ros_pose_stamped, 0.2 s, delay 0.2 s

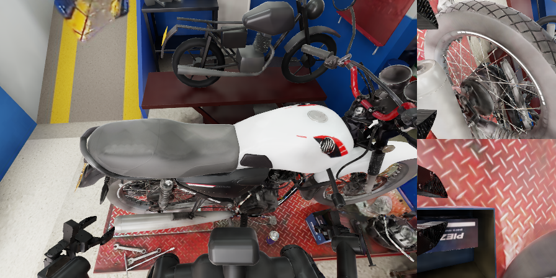R 277 -632 114, 47 6 -88, 12 -99 0, 34. L 266 551 490, 72 -39 -57, -48 -88 1, 105. Camera -61 75 1482, 63 -3 -78, -6 -100 -1
right_pose: {position: {x: 0.2766, y: -0.6318, z: 0.1137}, orientation: {x: -0.969, y: -0.056, z: -0.242, w: 0.015}}
right_gripper: {position: 0.0344}
left_pose: {position: {x: 0.2658, y: 0.5510, z: 0.4897}, orientation: {x: 0.860, y: -0.216, z: 0.447, w: 0.117}}
left_gripper: {position: 0.1052}

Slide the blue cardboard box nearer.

right_pose: {position: {x: 0.2773, y: -0.6309, z: 0.1133}, orientation: {x: -0.968, y: -0.056, z: -0.242, w: 0.015}}
right_gripper: {position: 0.0000}
